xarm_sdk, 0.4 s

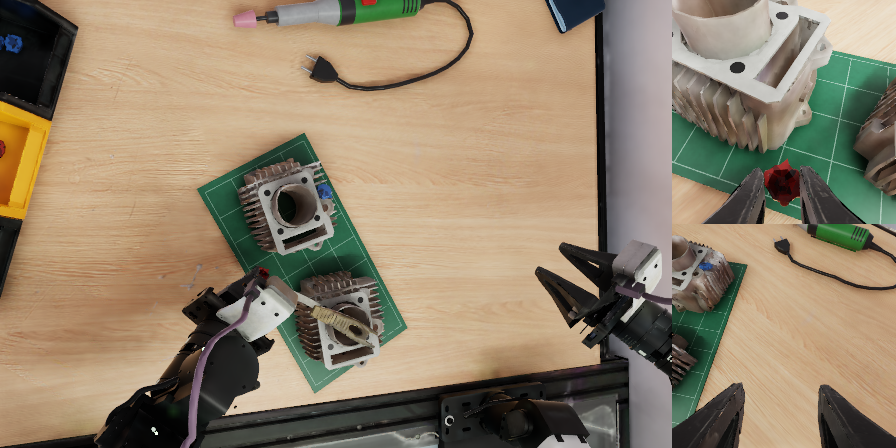R 255 -253 220, 60 48 -64, 63 -78 1, 41. L 237 82 59, 59 -58 -56, -69 -72 1, 18. Camera 306 207 714, 0 -33 -94, -2 -94 33
right.set_servo_cartesian([254.7, -252.9, 220.0, 178.8, -50.2, 40.1])
right.set_gripper_position(377)
left.set_servo_cartesian([237.4, 82.3, 59.1, 178.5, -55.6, -42.8])
left.set_gripper_position(169)

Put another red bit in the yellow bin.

right.set_servo_cartesian([254.7, -252.8, 219.9, 178.9, -50.1, 40.0])
right.set_gripper_position(385)
left.set_servo_cartesian([273.3, 148.7, 124.1, 176.9, -46.4, -37.8])
left.set_gripper_position(132)
